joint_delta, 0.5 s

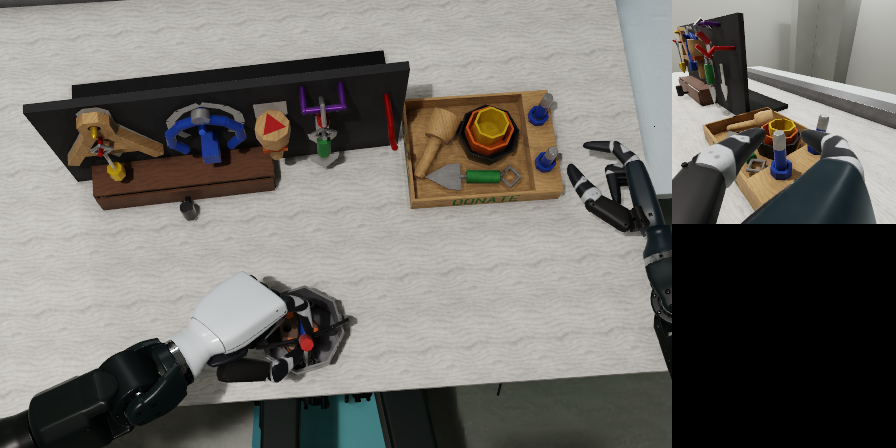R joints -30 -48 26 22 32 -5 -3, 573 -324 128, 65 76 -1, 76 -65 3, 30, tips -6 68 200, 0 115 198, -12 80 139, -35 88 135, -57 99 133. L joints -49 53 -56 -32 1 14 -11, 346 55 136, -31 -65 -70, 86 -51 9, 17, tips -15 89 186, -7 159 172, 5 111 123, 28 117 119, 51 127 115. Camera 150 28 1231, 30 -2 -95, -6 -100 0

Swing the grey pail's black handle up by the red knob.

R500500500500500500500504i500500500r500500500 L459472544709254421378483t500500500i500500500
